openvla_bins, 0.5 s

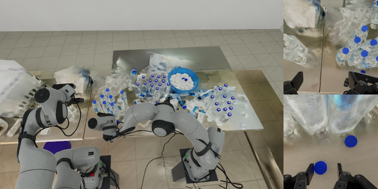R -287 275 1277, 8 26 96, 98 13 -12, 50. L -446 51 990, -3 13 99, 100 -7 3, 90. Camera 1236, -1 -56 -83

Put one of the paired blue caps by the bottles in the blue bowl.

128 128 129 128 128 128 141 128 128 128 128 128 128 255
